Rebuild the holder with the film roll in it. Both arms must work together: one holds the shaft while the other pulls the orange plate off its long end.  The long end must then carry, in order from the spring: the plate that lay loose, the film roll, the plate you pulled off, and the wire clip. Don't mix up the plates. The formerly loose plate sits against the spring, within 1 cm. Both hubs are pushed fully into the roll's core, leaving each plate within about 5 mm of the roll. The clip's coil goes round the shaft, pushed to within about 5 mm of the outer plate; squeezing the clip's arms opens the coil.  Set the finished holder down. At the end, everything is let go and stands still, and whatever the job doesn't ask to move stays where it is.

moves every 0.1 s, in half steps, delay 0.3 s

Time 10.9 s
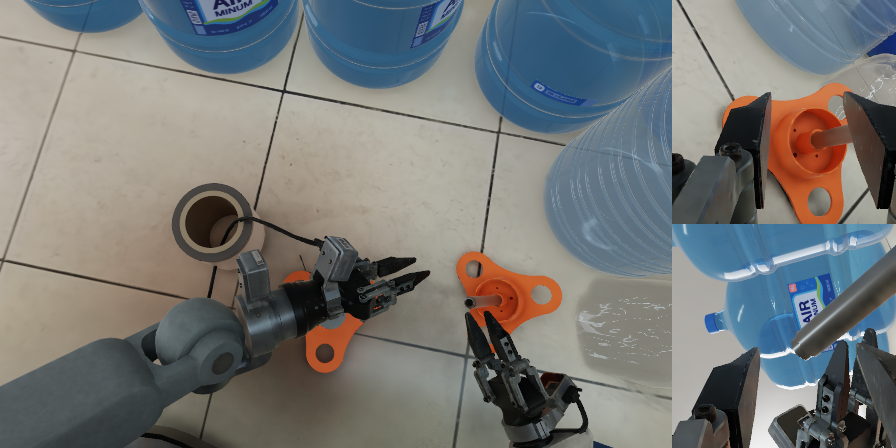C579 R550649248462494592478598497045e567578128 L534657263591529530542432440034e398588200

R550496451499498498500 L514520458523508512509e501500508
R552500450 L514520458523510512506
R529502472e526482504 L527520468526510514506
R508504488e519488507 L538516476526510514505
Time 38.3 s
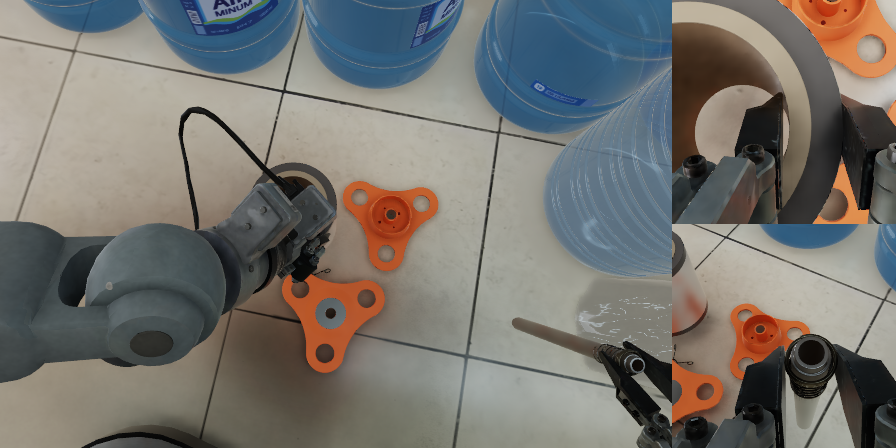C579 R563600242472563573593500536022e604496119 L500650277538587531565499424022e384564248

L549490522
L562492520
L584488515e576504538
L553488515e552484542
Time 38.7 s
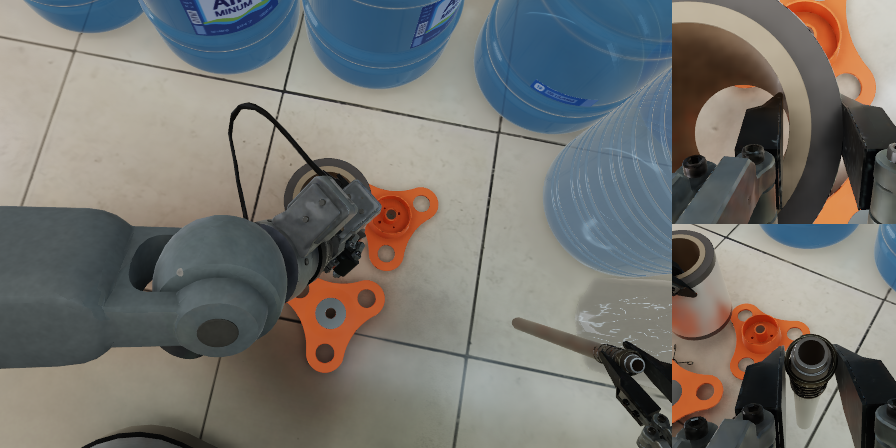C579 R563600242472563573593500536022e604496119 L511650279538587531565499424022e395567254

L547490522
L552494518
L560490512e560490530
L549490515e549478535
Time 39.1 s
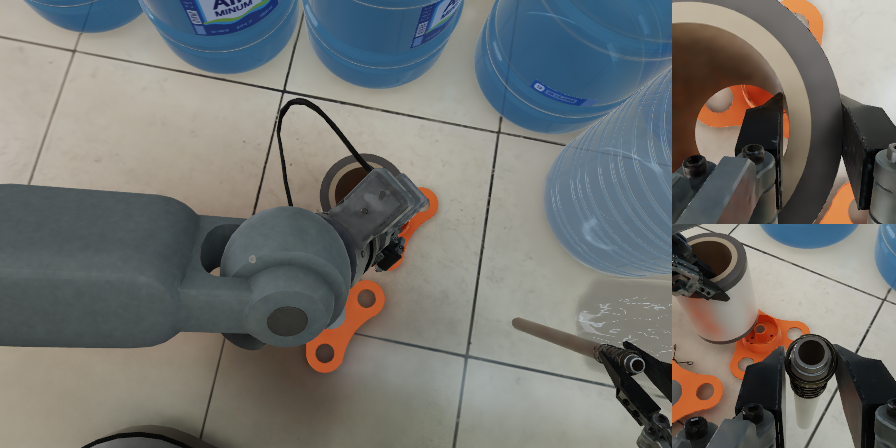C579 R563600242472563573593500536022e604496119 L523649280539587531565498424022e405567259

L534490522
L524500513
L514508507
L510512507e515482519
